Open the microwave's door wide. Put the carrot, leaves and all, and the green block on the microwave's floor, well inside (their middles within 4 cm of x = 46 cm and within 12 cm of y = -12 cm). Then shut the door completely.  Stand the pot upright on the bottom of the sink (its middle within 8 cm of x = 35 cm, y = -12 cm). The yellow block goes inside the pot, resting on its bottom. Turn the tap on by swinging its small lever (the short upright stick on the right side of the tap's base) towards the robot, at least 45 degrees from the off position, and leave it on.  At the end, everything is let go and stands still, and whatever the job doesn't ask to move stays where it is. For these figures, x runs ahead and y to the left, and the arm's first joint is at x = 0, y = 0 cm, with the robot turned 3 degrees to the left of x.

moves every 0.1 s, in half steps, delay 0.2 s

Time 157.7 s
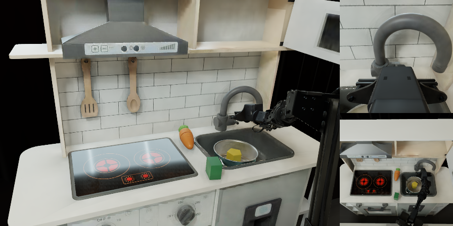C523 R553580446470532590405498468003

R445468475486492494513
R434476478485492493535
R431480475483492494529
R427480470483492494524
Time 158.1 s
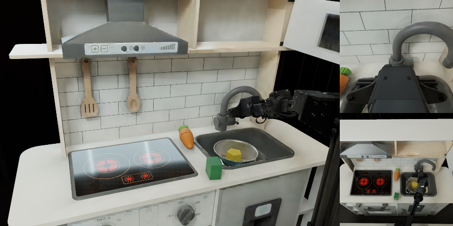C523 R547577439468543584406496466015

R427482467482494493510
R423484466483498491505
R419488465483502488500
R417496463485504490500
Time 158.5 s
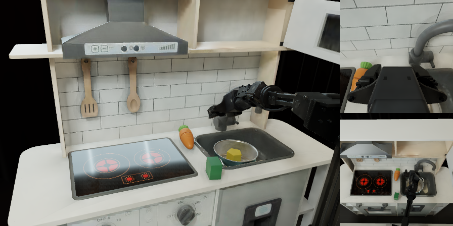C523 R534575432471560575406494467050

R416506462486508488500
R427518473492506491500
R438526485497502494500
R460536496
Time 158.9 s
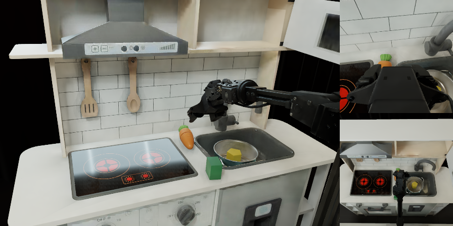C523 R523576425481570569403498475050

R477546505
R487528507
R494516503
R493506501
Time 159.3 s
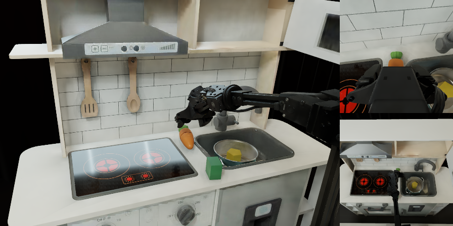C523 R516580424484571569403500477050

R491506503
R493506501
R493506501
R496504501
R499504501
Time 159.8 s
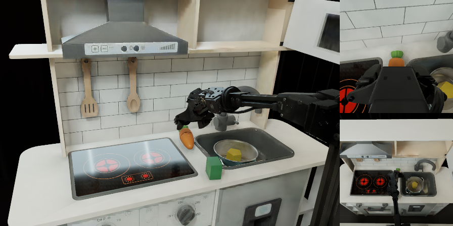C523 R515581424484571568403500477050

hold
hold
hold
hold
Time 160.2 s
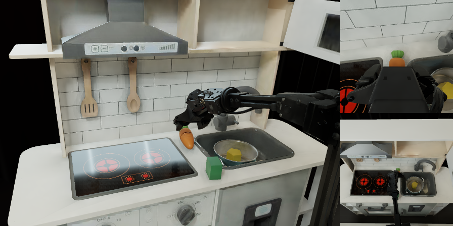C523 R515582424484571568403500477050

hold
R503512506
R504524513
R508542517499504499500
R510552519
R507546516
R507534510
